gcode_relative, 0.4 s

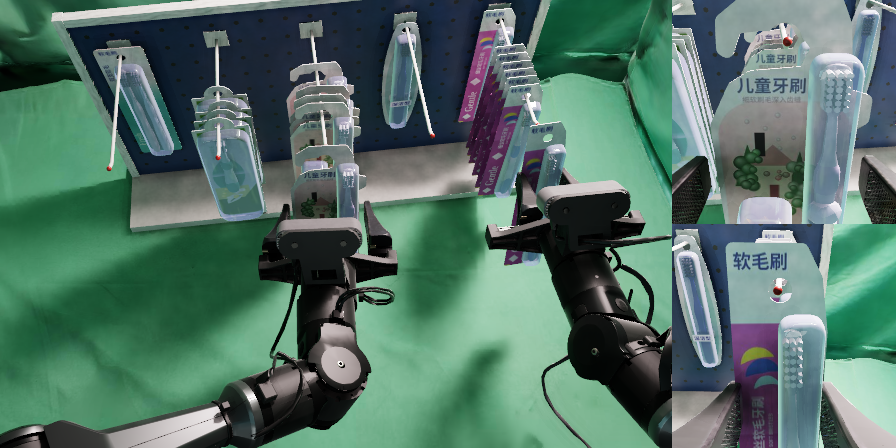R 404 -214 261, 97 10 -23, 11 -99 1, 40. L 373 28 249, 97 3 -22, 3 -100 0, 83. Camera -8 4 908, 49 2 -87, 0 -100 -2

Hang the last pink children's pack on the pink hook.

T1 G91 G1 X0.0 Y0.0 Z0.0 A0.0 B0.0 C0.0 S28.1
T2 G91 G1 X18.6 Y-0.6 Z-7.6 A1.0 B0.1 C0.0 S70.6
